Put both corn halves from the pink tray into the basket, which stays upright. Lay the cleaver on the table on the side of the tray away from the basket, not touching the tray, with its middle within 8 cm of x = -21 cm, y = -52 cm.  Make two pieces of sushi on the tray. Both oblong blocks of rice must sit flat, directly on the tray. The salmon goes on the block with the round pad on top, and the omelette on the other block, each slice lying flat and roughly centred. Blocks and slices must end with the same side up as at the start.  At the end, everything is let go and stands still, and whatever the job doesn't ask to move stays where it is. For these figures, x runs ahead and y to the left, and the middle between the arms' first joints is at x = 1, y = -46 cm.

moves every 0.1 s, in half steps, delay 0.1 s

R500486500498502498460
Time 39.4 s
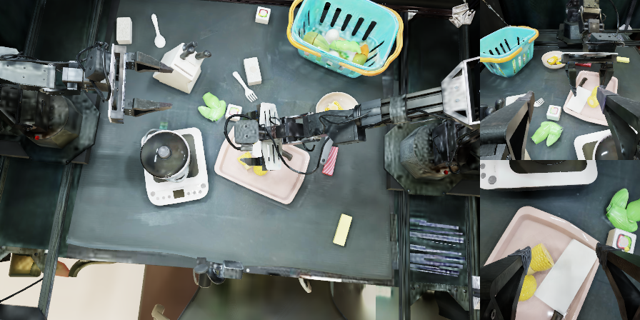C578 R502721307436577503493490599070 L467678325598521501501500400071

R502470500496504494460
R512462501489512487469
R520454499483520481488
R530460500480524475500
R536466499480528473500
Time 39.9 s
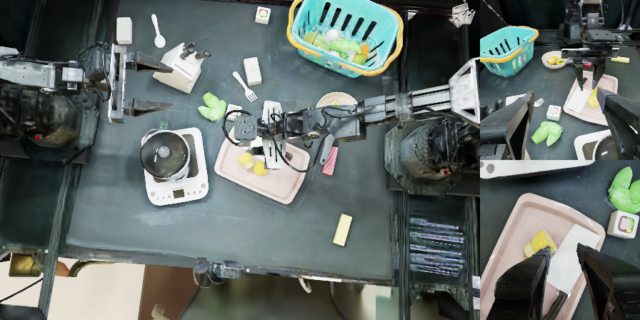C578 R508719306450586501502499600027 L467678325598521501501500400071

R538472499484530473500
R540476499486530473500
R538478499488528473500
R538480499490528473500
R538486499490530473500
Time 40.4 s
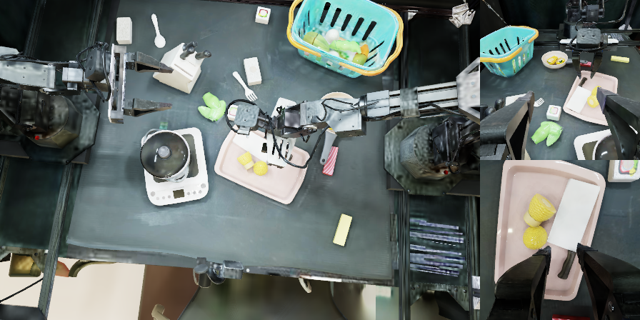C578 R520718306473596500525507596027 L467678325598521501501500400071

R538492499492532473500
R532506500494530472500
R522514500496524474500
R510510501497516484500
R502506502499512488500
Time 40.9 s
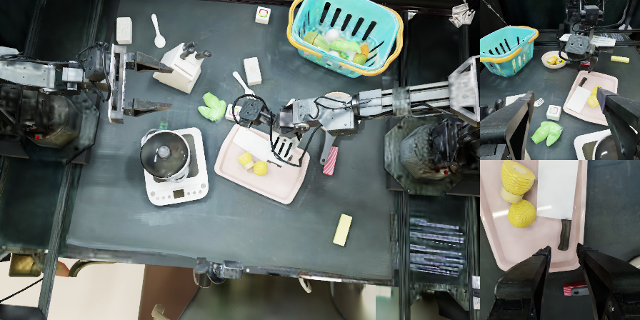C578 R527720305493600499544504590027 L467678325598521501501500400071

R500508502499514488500
R498510502499510492500
R494510502500506496500
R492508503
R490508503
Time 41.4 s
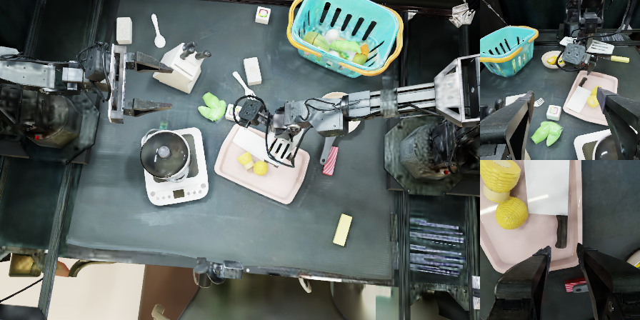C578 R529724305501600498550501587027 L467678325598521501501500400071

R490508503
R492506503
R496502502
R498500502
hold
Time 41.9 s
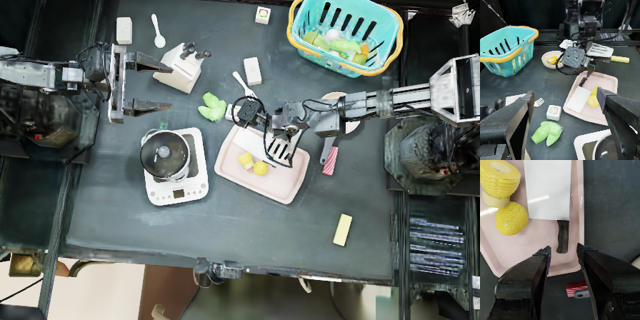C578 R528725305500600498550501587027 L467678325598521501501500400071

hold
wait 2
R496518500502506500500
R494536498502508502500
R498546498
R500546498
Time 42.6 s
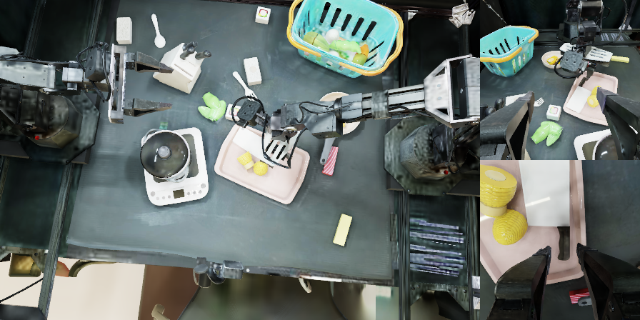C578 R527730306499600499554501584027 L467678325598521501501500400071

R500538496
R502530496
R504520496
R506516498500498496500
R508516497
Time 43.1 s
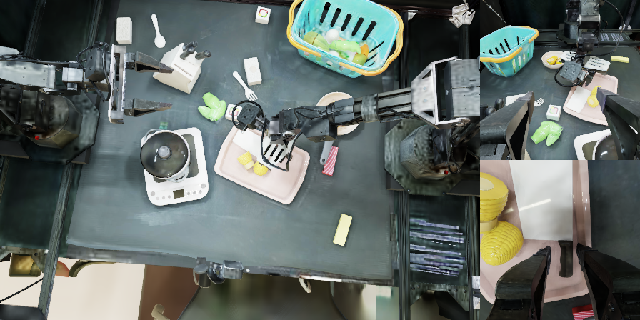C578 R527736305499600499554502584027 L467678325598521501501500400071

R510516499500498494500
R508512499502498496474
R508512499502498496474
R510512499500496496486
R508506499502496496487
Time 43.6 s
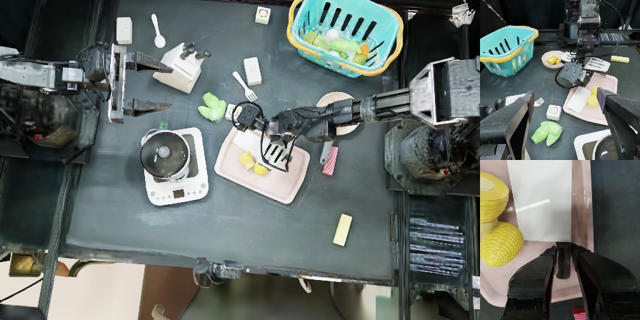C578 R527736305500600499554501584014 L467678325598521501501500400071

R508506499502498496487
R508506499500498496487
R508484499
R508462499
R504422494
R493384490
R481388461501496508490
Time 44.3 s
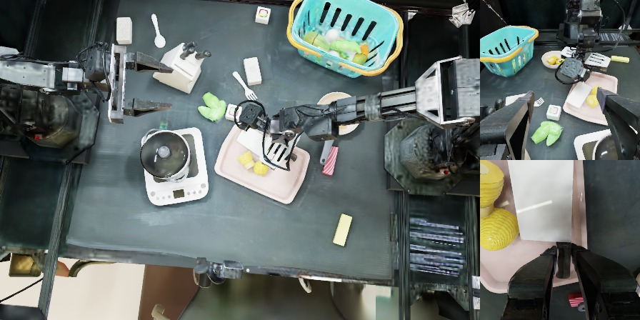C578 R530728305504600498554499584014 L467678325598521501501500400071

R481408433501496508490
R482444411500494506490
R481466405500494506490
R485480431500496506490
R483486433500496504490
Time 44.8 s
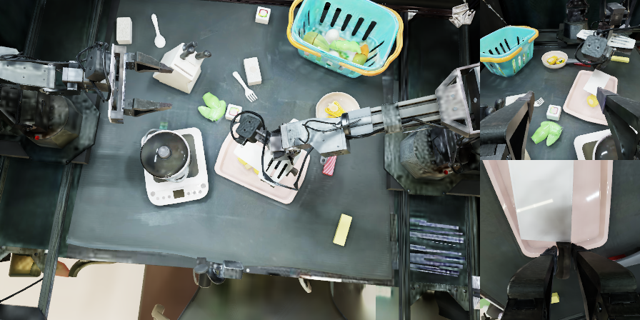C578 R528718290503600499554500584014 L467678325598521501501500400071

R483490427
R485492433
R487494427500494504490
R486494423
R487494429
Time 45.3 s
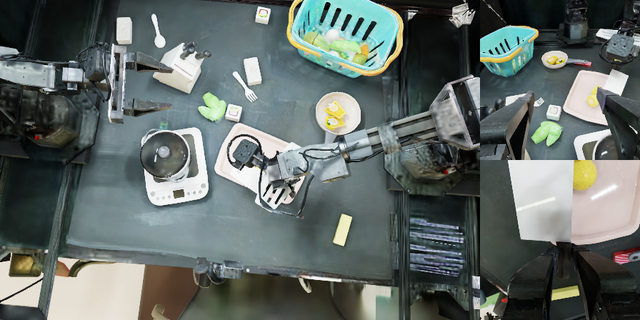C578 R526718279502600499554500584014 L467678325598521501501500400071

R486500423498494504490
R484506421
R484504423
R489510429
R489514437
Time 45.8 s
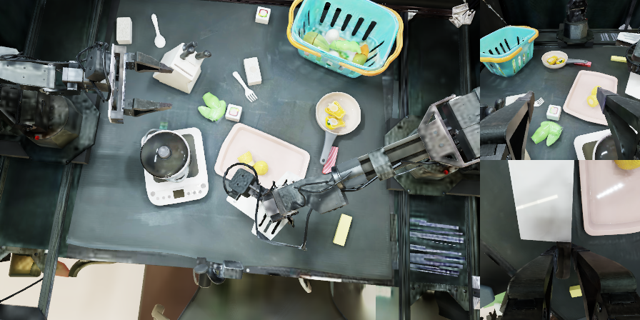C578 R524720263502600499553500585014 L467678325598521501501500400071

R490516447
R489504463
R492506473
R490510477
R492512476
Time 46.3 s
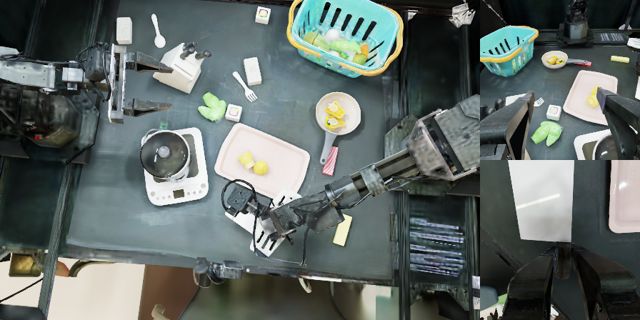C578 R523725257502600499553500584014 L467678325598521501501500400071

R495506480
R495502482
R495504484
R497508486
R499504488
